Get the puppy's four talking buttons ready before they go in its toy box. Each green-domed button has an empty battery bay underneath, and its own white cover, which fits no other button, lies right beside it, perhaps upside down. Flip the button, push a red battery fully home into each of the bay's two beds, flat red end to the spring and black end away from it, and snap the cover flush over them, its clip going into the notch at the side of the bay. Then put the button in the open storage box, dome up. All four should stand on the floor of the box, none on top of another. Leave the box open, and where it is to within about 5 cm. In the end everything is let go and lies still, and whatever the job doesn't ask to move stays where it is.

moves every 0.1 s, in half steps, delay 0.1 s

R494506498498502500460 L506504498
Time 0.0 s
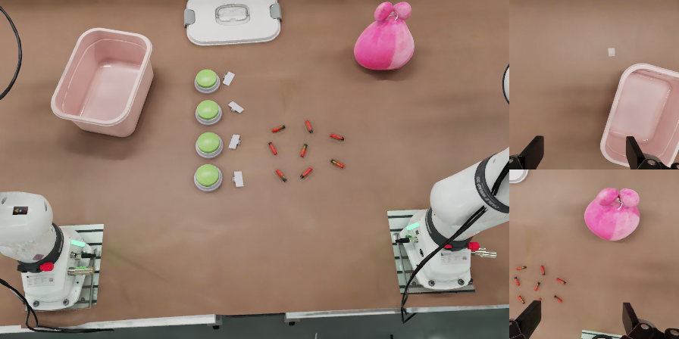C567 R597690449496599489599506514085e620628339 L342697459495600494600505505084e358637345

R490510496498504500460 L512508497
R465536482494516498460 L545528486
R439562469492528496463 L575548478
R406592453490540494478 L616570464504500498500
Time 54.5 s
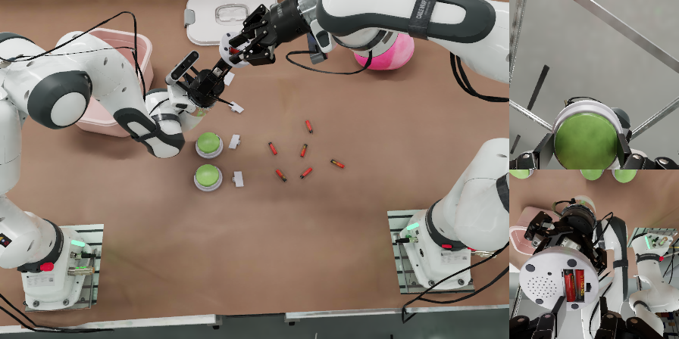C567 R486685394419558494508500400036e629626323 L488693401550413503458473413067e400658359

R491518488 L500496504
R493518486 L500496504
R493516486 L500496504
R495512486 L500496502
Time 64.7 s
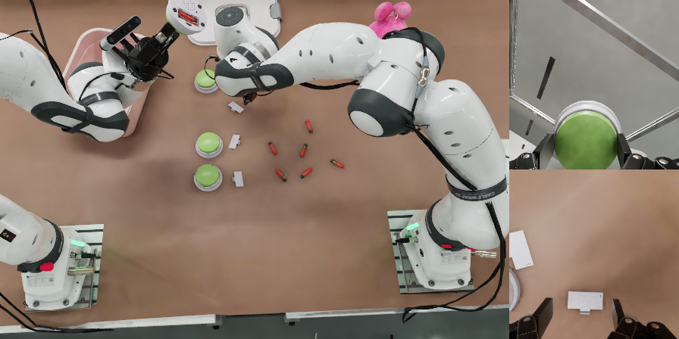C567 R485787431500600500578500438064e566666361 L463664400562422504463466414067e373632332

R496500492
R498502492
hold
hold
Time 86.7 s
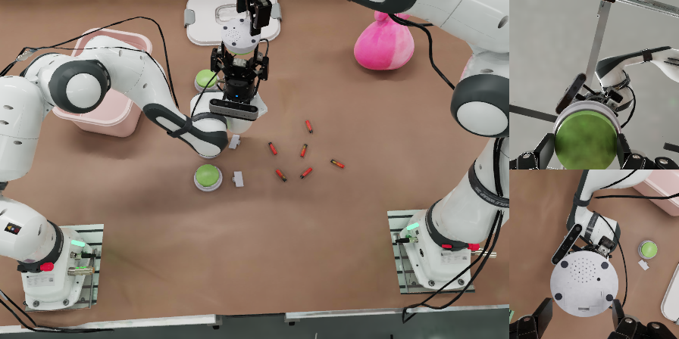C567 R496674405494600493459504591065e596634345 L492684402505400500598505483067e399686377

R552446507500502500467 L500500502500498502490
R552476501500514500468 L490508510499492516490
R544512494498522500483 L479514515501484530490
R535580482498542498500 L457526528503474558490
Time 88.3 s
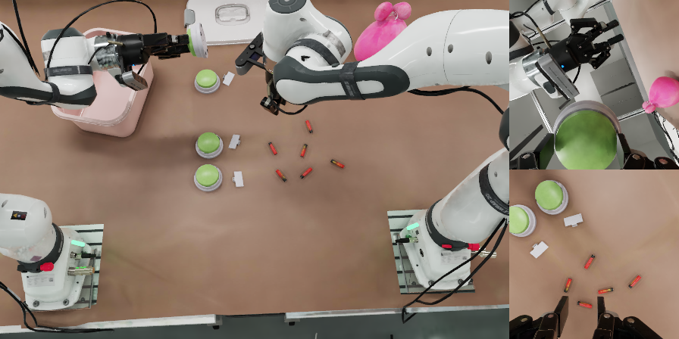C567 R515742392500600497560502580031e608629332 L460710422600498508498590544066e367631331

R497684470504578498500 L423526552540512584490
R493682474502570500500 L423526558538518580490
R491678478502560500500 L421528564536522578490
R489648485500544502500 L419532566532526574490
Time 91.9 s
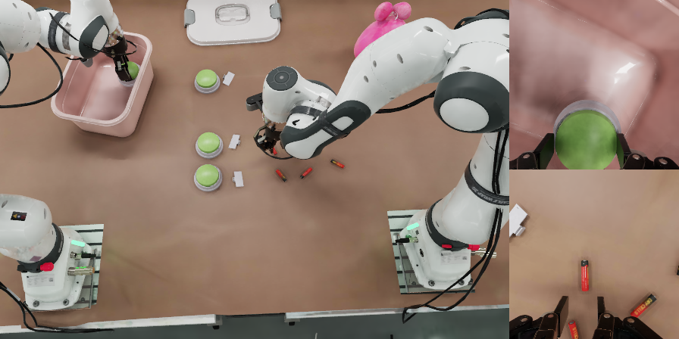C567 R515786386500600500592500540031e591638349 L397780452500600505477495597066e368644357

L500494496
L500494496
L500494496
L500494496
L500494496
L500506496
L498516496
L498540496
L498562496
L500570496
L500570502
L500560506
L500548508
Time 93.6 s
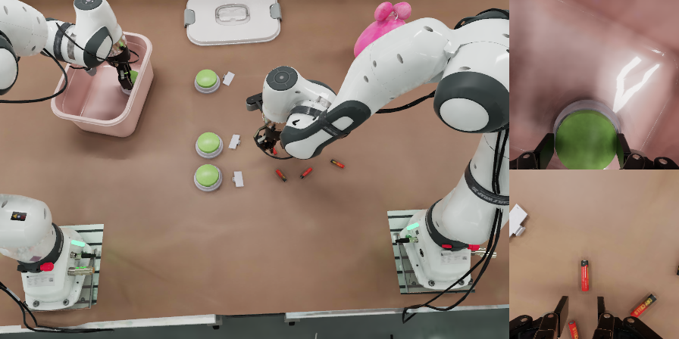C567 R515786386500600500592500540031e591638349 L396789450500600503477497597066e369648361

L502520510504498498514
L502520510504498498510
L502518510504498498510
L502518510504498498505
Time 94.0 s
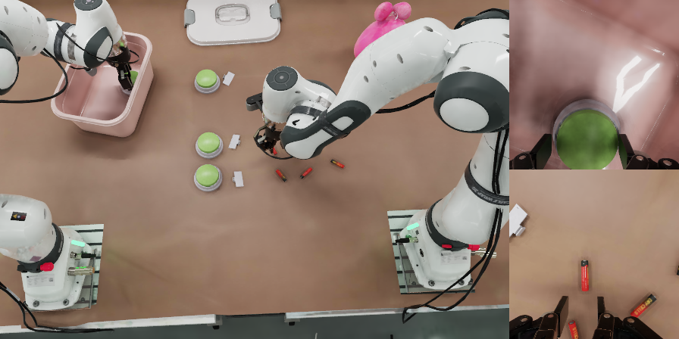C567 R515786386500600500592500540031e591638349 L396789450501600504477497597074e369648362

L502510506
L502498502
L502464500
L502432500
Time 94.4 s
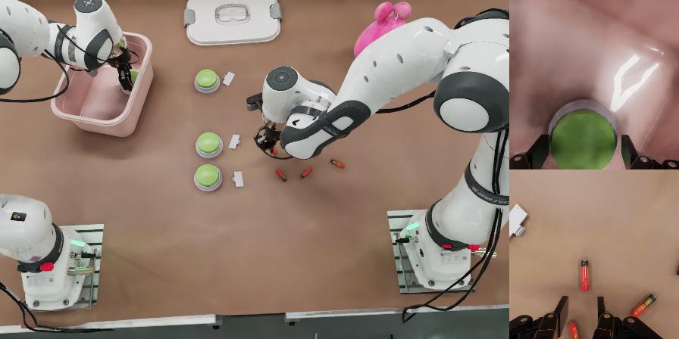C567 R515786386500600500592500540031e591638349 L396791451501600505477495597076e369648362

L502406500
L500390492
L503368486
L505356482
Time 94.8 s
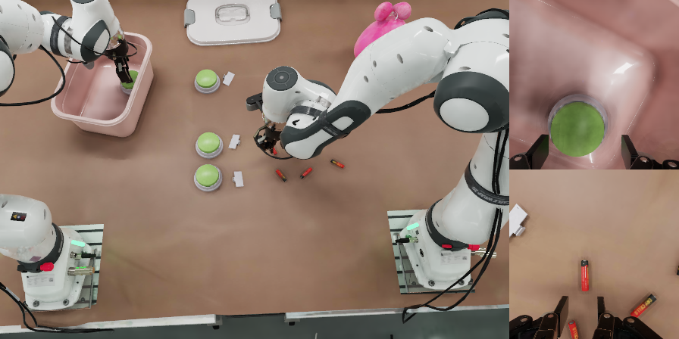C567 R515786386500600500592500540031e591638349 L396781454500600507477493597076e369645358

L507338480
L509326480496504498500
L527348479494516498508
L547376480494528498508
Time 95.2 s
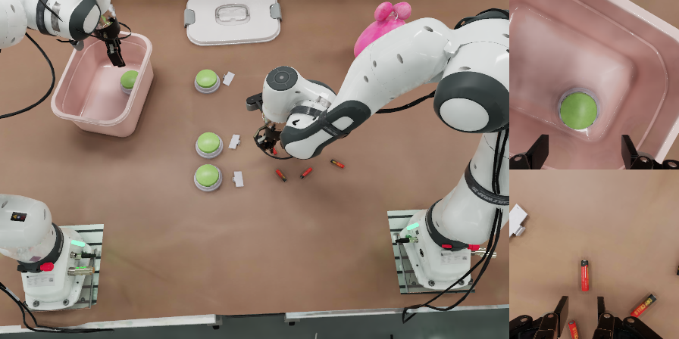C567 R515786386500600500592500540031e591638349 L396760454499600507476493597076e368638348

L591444480492550498507
L629502484492568500500
L657548488490584500500
L670574494490594502500
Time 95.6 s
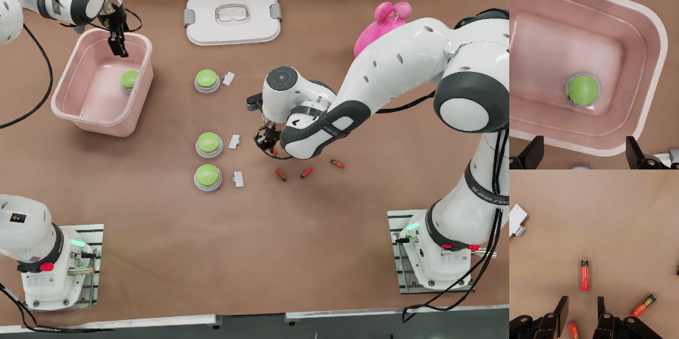C567 R515786386500600500592500540031e591638349 L408749452499600507499493600084e370637344

L672586506490598504500
L669588516492600504500
L669584522492598502500
L667580522492598502500
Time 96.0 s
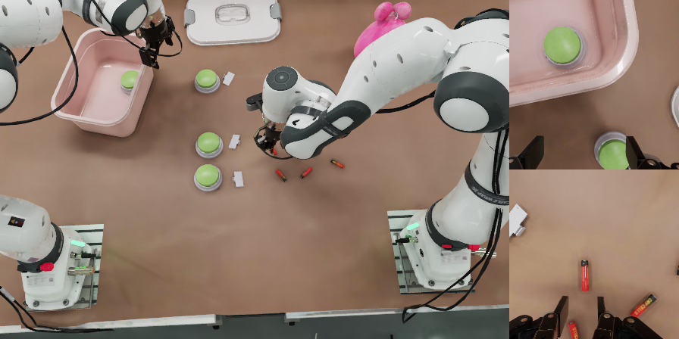C567 R515786386500600500592500540031e591638349 L433761449500600504546497589084e377644354

L643584521494586502500
L621590518494574502500
L579582516494550502500
L545572514494532500500
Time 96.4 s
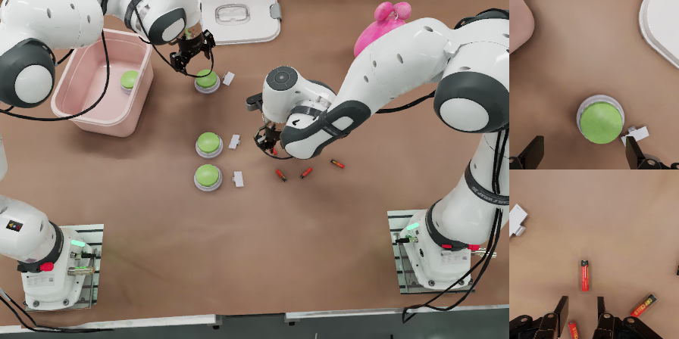C567 R515786386500600500592500540031e591638349 L455775450500600502578499563084e385656365

L519540515496516500500
L505514514498510500500
L501494514498508500500
L502486510500506500500
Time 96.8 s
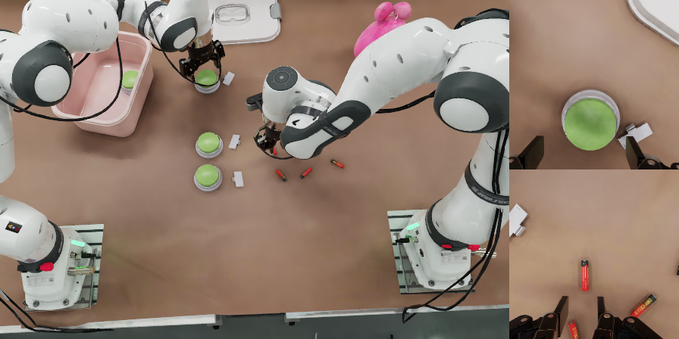C567 R515786386500600500592500540031e591638349 L459784451499600500582500557084e389663370

L500488508498506500500
L498490504498506500500
L498492502
L498496500
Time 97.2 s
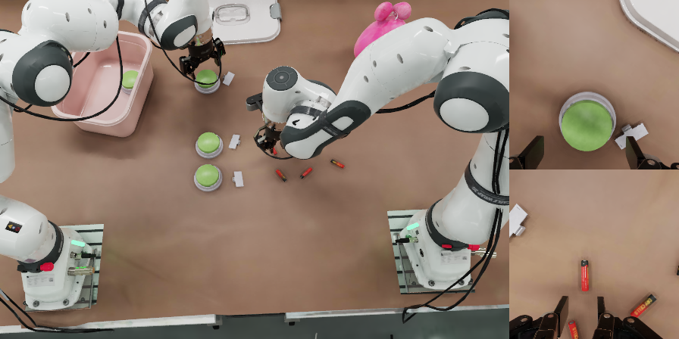C567 R515786386500600500592500540031e591638349 L459782452500600501583500555084e389663370

hold
hold
hold
hold
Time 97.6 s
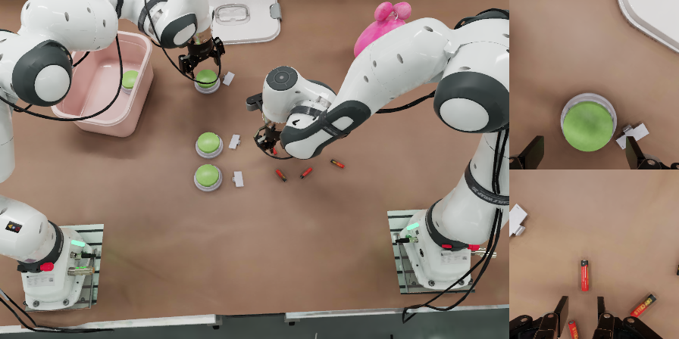C567 R515786386500600500592500540031e591638349 L459782452499600500584501554084e389663370

hold
hold
hold
hold
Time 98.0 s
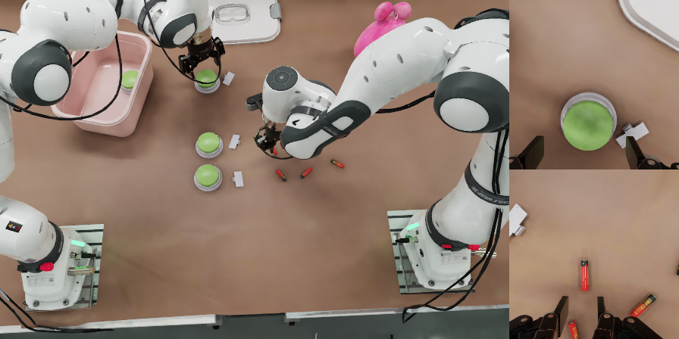C567 R515786386500600500592500540031e590638349 L459782452499600500584501554084e388663370

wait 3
R500510500 L502510502
R500522500 L500520502
R500542502500496500500 L500540506
R498562502 L500554508
R492562502 L501552512
R488556501 L501546514
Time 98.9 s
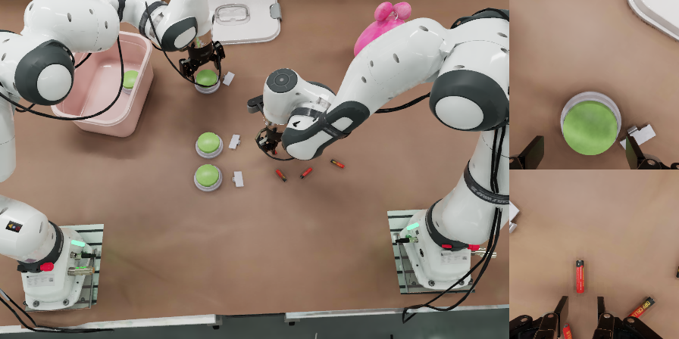C567 R517790386502600500591499541031e589639350 L458787451499600498584502554084e389665371

R484542501 L501530514
R482530501 L501520514
R482520499 L501508514506502500500
R484512499 L501502512506502500500
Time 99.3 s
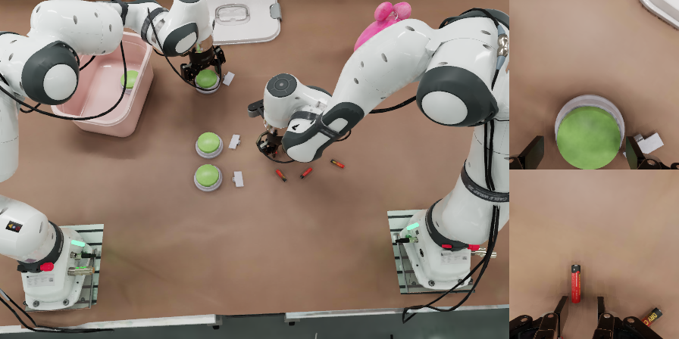C567 R517796386502600499591499542031e586642354 L459792451500600497584501555084e389668373

R484510497 L499500512506502500500
R486508497 L499502512506502500500
R486508497 L500502510506502500500
R486508497 L500502510
R488508497 L500502508
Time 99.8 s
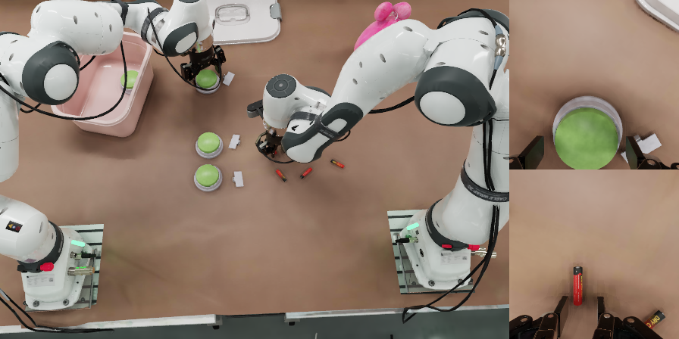C567 R516796387501600499591499542031e586643354 L459792452501600498584500554084e389669373

R492508498 L498502504
R496504500
hold
hold
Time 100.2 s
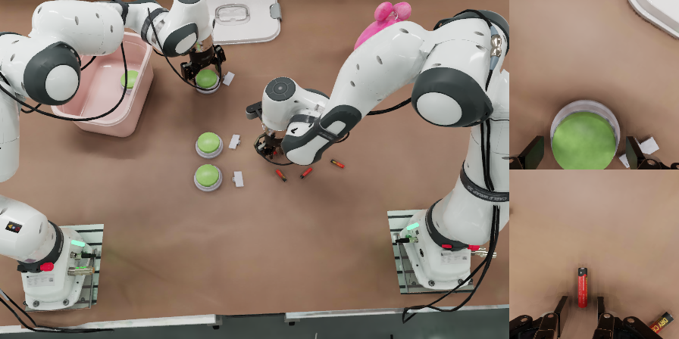C567 R515797386500600500591500541031e585643354 L459792453500600500584500554084e390669373

hold
hold
hold
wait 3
R502498498500498500469 L498500498500498500460
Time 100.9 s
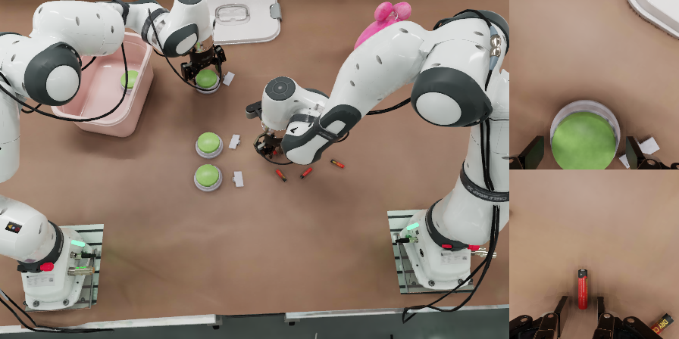C567 R515797386500600500591500541031e585644354 L459792453500600500584500554084e390669373

R502498498500498500469 L498500498500498500460
R502498498500500500470 L498500498500498500460
R502498498500500500485 L500498498500498500460
R502498498500500500491 L500498498500498500460
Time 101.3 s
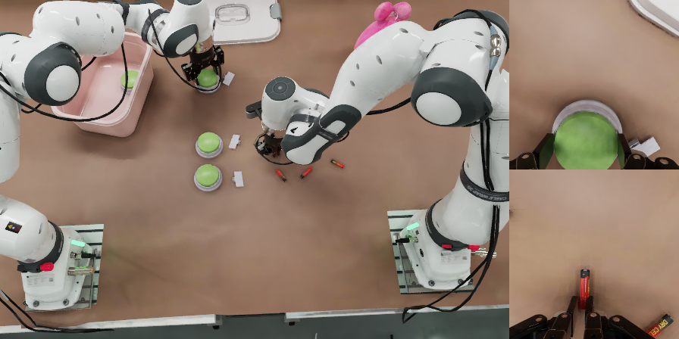C567 R515797386500600500591500542009e585644354 L459792453500600500584500554067e390669373

R502496498500500500491 L500500498500498500460
R502470498500500500491 L500490498
R502446498 L500480498
R502406498 L500442498
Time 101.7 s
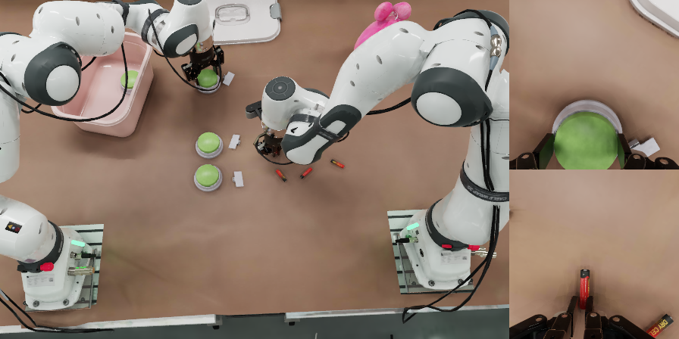C567 R515796387500600500591500542009e585643353 L459792453500600500584500554067e390668373

R504374496498504500491 L498408498
R502354498496520508491 L501378486498488496490
R500348500495532516491 L504362468496474492490
R500352502493546524491 L511364440491448474490
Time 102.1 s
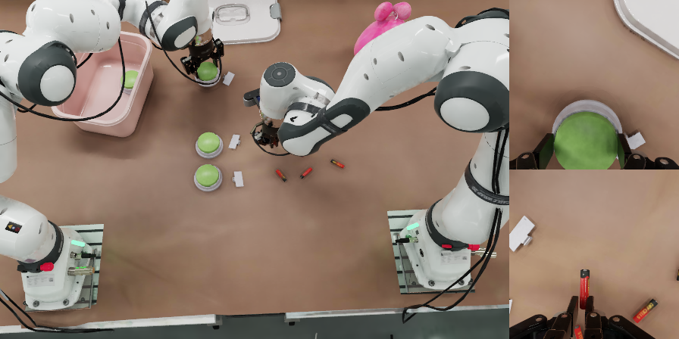C567 R512781388498600501593502536009e592637347 L460783455501600503582497557067e389664370

R502362502491554528491 L514372417488430459490
R504368500487558527491 L513378401480410451490
R502370500485560529491 L507380392474400449490
R498370500481562529491 L505380388466394448490
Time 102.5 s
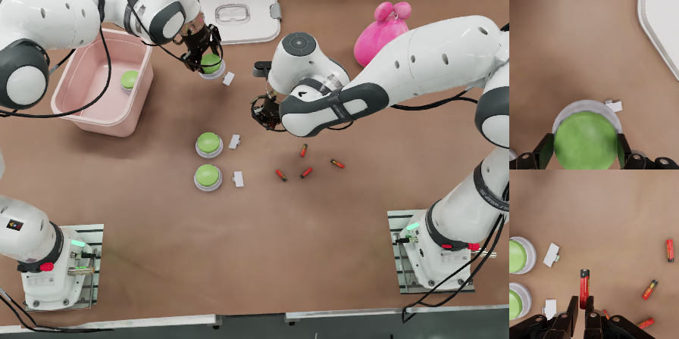C567 R509760391484599500598516510009e603630337 L465764447521598501555488583067e383651360

R496370500479562529491 L509376388462392450490
R494368500477562529491 L511376392456398448490
R494368502475562529491 L515374397453404446490
R490368504472560531491 L517378405451420440490
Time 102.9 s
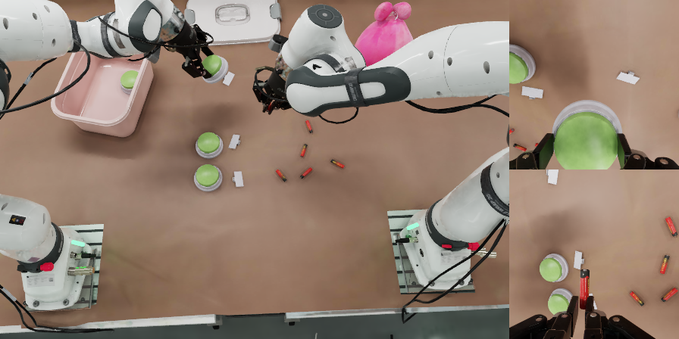C567 R507741393469595499593530478009e612627328 L468748432548588500500500600067e376638344

R488366505468558531491 L520380413453432436490
R484364507466556532491 L524384423461454428490
R480362509462556532491 L532382427470470418490
R477360511460554532491 L537382438486486407490
